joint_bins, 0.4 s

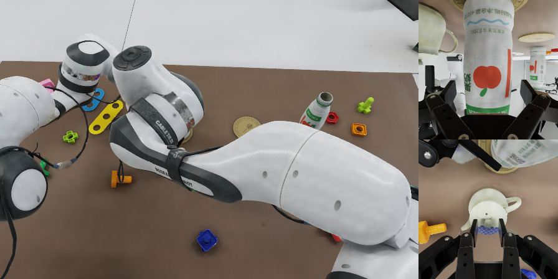R joints 36 44 15 -66 -11 109 49, 519 143 96, 1 0 -100, 6 -100 0, 34. L joints -2 61 -11 -54 -53 78 -60, 637 115 113, -49 -82 -31, 86 -52 0, 87. Camera 167 0 762, 51 2 -86, 4 -100 0

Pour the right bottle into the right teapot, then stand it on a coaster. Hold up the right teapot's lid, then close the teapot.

94 88 135 89 166 131 128 122 128 128 128 129 128 127 127 255
